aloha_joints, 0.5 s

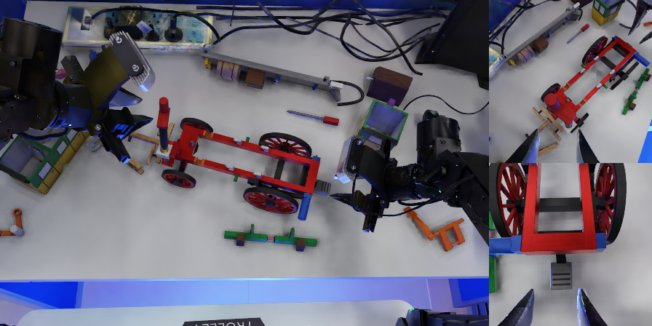R joints -6 83 44 -37 -44 -71, 269 -214 77, 21 67 -71, 94 -34 -3, 37. L joints -19 81 81 -51 28 33, 323 111 257, 33 -62 -71, -88 -48 1, 32. Camera -4 10 856, 38 -7 -92, -4 -100 6
[-0.334, 1.412, 1.406, -0.897, 0.488, 0.581, 0.37, -0.106, 1.446, 0.765, -0.645, -0.768, -1.239, 0.43]

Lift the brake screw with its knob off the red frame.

[-0.334, 1.418, 1.408, -0.889, 0.478, 0.576, 0.36, -0.041, 1.507, 0.717, -0.471, -0.758, -1.199, 0.43]
